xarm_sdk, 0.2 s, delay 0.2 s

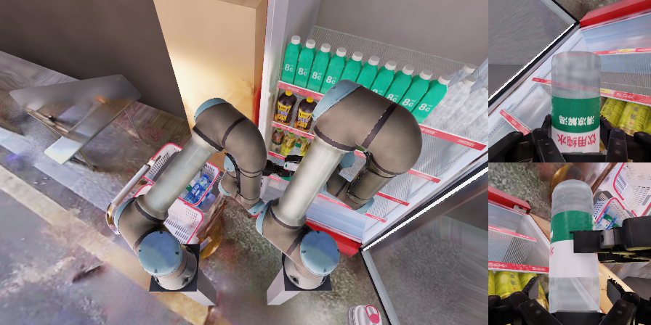R 472 -242 -39, 44 47 -77, -10 88 47, 87. L 436 -221 -65, 16 -85 -51, 70 46 -55, 60. Camera -189 -9 1009, 53 -1 -85, 0 -100 0
right.set_servo_cartesian([472.1, -242.0, -38.8, 148.4, 25.5, 171.8])
right.set_gripper_position(844)
left.set_servo_cartesian([436.1, -221.0, -65.4, -132.8, 41.9, 158.9])
left.set_gripper_position(580)

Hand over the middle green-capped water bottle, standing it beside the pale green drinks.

right.set_servo_cartesian([473.0, -240.6, -40.7, 148.4, 25.5, 171.8])
right.set_gripper_position(287)
left.set_gripper_position(203)
